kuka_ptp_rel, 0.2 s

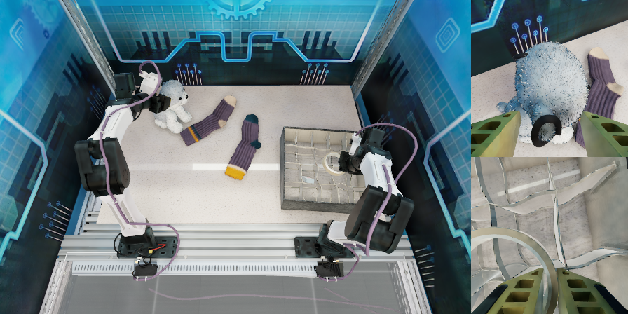R joints -24 77 48 -37 -3 -7, 278 -414 99, 38 -10 -92, -27 -96 -1, 10. L joints 6 107 84 -17 27 21, 524 289 203, 73 -36 -58, -45 -89 -1, 54. Camera -174 3 956, 50 0 -87, 0 -100 0

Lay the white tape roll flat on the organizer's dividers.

R: PTP_REL {A1 0.17, A2 0.77, A3 0.97, A4 -0.58, A5 0.17, A6 0.65}
R: GRIP(0.0)
L: PTP_REL {A1 -0.10, A2 -0.13, A3 -0.13, A4 0.07, A5 -0.13, A6 -0.01}
L: GRIP(54.9)
